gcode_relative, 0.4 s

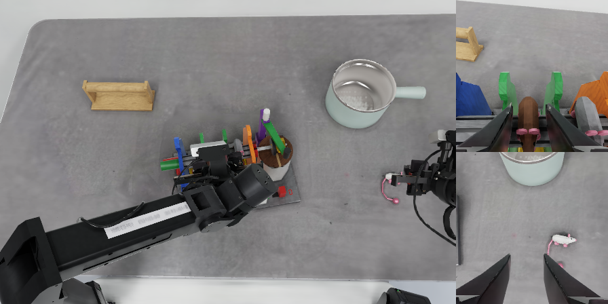R 259 -326 215, 59 11 -80, 2 -99 -12, 27. L 316 56 168, 85 17 -50, 19 -98 0, 26. Camera -1 2 866, 41 4 -91, 2 -100 -3

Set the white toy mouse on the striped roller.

T1 G91 G1 X2.3 Y-1.7 Z-28.5 A-1.4 B2.3 C-0.9 S27.1
T2 G91 G1 X-9.7 Y-2.0 Z4.8 A0.0 B0.1 C-0.2 S24.7
